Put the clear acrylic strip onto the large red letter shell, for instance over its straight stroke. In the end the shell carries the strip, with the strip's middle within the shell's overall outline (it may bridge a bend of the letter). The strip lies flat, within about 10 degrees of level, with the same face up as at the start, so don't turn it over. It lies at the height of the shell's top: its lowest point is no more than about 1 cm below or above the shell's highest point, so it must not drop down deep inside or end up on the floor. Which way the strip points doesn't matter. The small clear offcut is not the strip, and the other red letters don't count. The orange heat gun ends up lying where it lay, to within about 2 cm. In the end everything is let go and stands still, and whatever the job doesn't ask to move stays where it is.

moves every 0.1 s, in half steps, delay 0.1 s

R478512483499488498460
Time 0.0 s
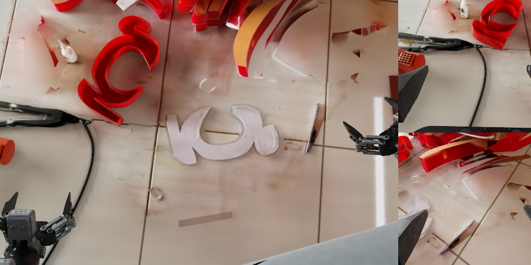C578 R586747317459558571586499551102e643655192 L427744275499557582600501500101e455663135

R456526466498478493460
R451530463496476493460
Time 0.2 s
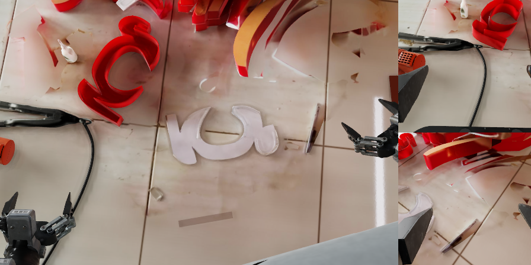C578 R583748315456559568583498555083e644654193 L427744275499557582600501500101e455663135

R449528462496476493460
R447530461496474493466
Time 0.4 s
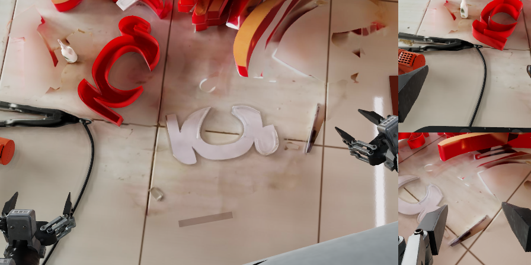C578 R578751312452561564578496562056e646654196 L427744275499557582600501500101e455663135

R449530460496476493478
R451530463496476493492
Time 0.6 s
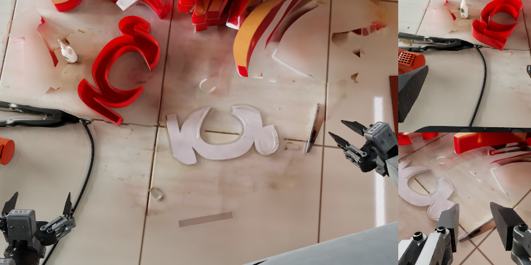C578 R573754308449563558572495569033e647654199 L427744275499557582600501500101e455663135

R445530459496474493500
R449526462496474493500
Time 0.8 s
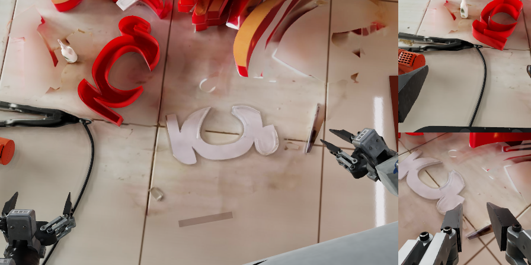C578 R568757304446565553566494575028e648655202 L427744275499557582600501500101e455663135

R449528462496474493500
R447530461496474493500
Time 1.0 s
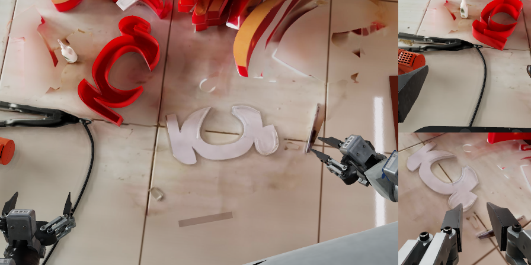C578 R563760300443568547559493581028e649657205 L427744275499557582600501500101e455663135

R451528463497476495500
R451528463498476493500
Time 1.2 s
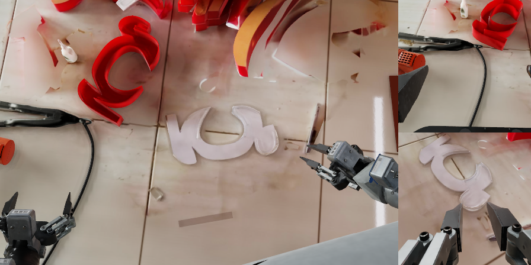C578 R558763296441570541551493586028e650658208 L427744275499557582600501500101e455663135

R449532460496474491500
R449526462496476493500
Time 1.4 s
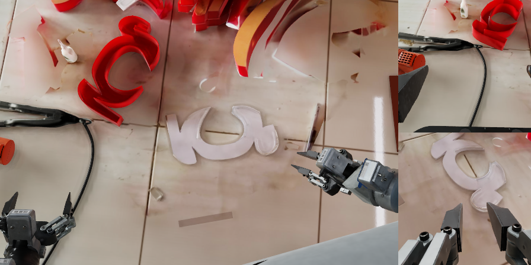C578 R553766293440572535543492590028e650661212 L427744275499557582600501500101e455663135

R450526464495476494500
R447530460496474493500
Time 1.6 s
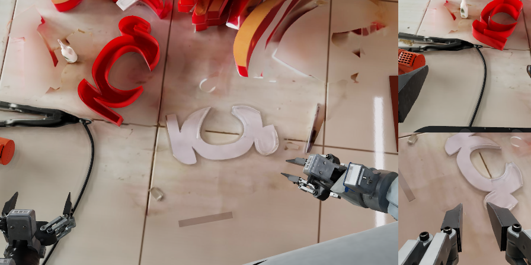C578 R548769289439574528535493593028e649664215 L427744275499557582600501500101e455663135

R452528465498476493500
R449526462497476495500
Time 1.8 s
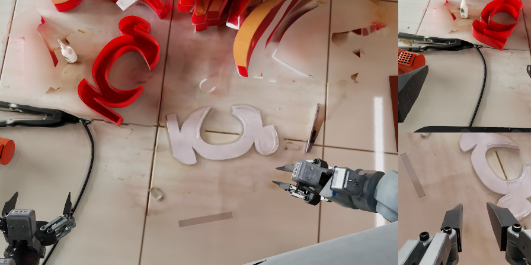C578 R543772285439576522526493596028e648667218 L427744275499557582600501500101e455663135

R447530461496474493500
R448528464496476493500
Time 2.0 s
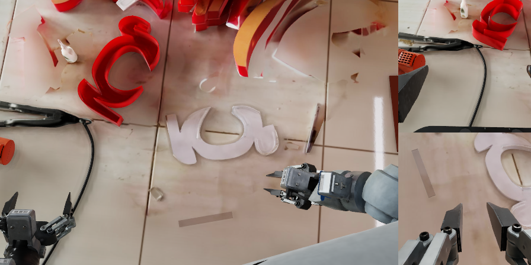C578 R538774281439578516517494598028e646671221 L427744275499557582600501500101e455663135

R448526466496476493500
R449528462496474493500
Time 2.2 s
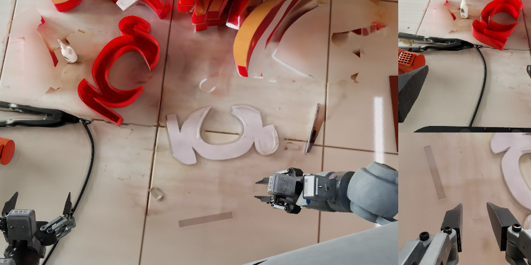C578 R533777278440580509508495600028e643675225 L427744275499557582600501500101e455663135

R450526464497476495500
R469516478499486498500
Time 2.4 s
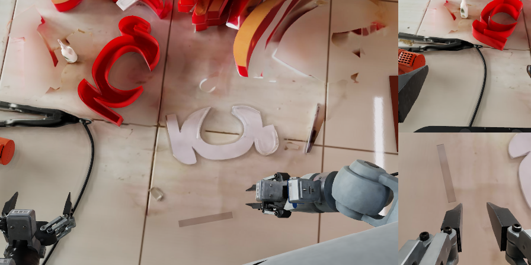C578 R528780274442581503499496600028e640678228 L427744275499557582600501500101e455663135

R476514483499490498500
R478514483499488496500
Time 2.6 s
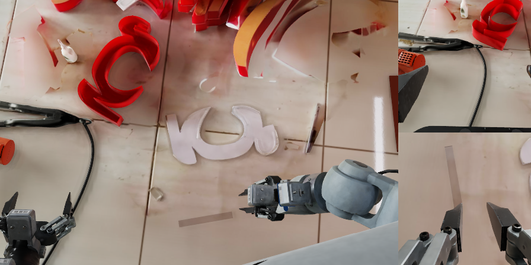C578 R525781272443582500495496600028e638681230 L427744275499557582600501500101e455663135

R474512482499488498500
R479510486499492498500
